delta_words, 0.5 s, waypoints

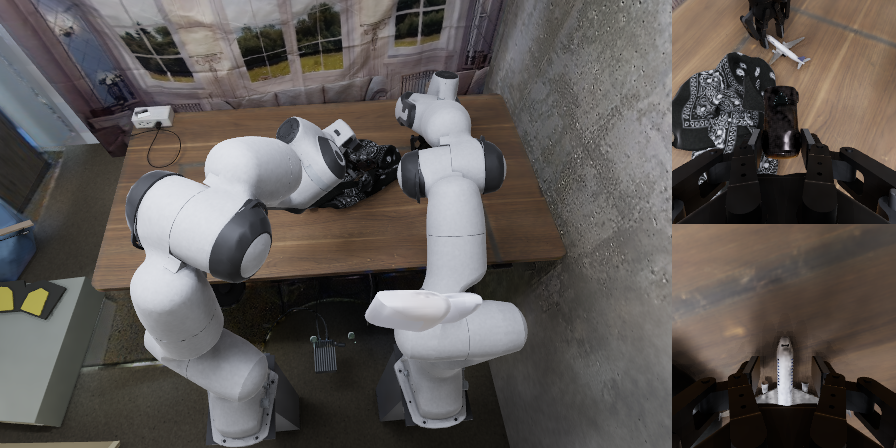R 307 1106 924, -2 99 -14, 98 -1 -22, 46. L 45 912 727, 49 81 32, 54 0 -84, 34. Camera 1129, -1 86 51, 100 1 0

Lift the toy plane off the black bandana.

R left 1 tipaway 0 close 40 L tipaway 0 close 34
